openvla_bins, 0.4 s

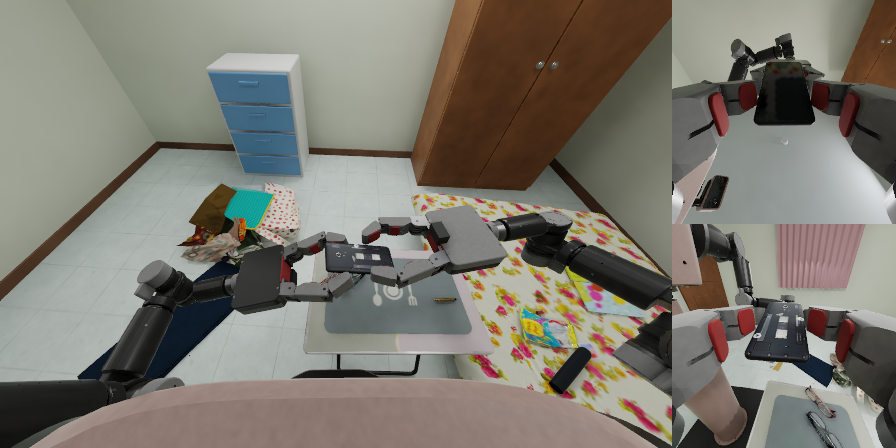R 67 64 493, -99 17 -2, -14 -73 67, 58. L 26 77 501, 96 -24 -17, -7 -77 63, 60. Base. Camera 829, 0 -65 -76

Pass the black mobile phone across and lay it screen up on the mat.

130 128 128 130 127 128 163 129 129 127 130 128 129 60 128 128 128
